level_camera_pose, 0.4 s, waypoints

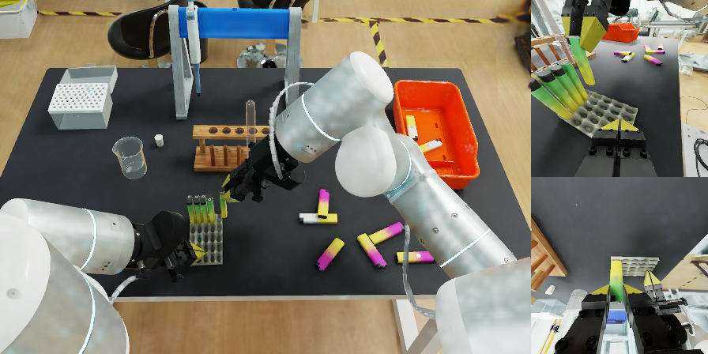R -66 762 578, -65 76 -3, 6 2 -100, 21. L -124 839 481, 63 71 32, 44 1 -90, 0. Camera 859, 1 78 63, 100 -1 0
R484691394435576497506502400021 L469710370563571532544501410000

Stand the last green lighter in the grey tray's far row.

R482691395435576497507502400009
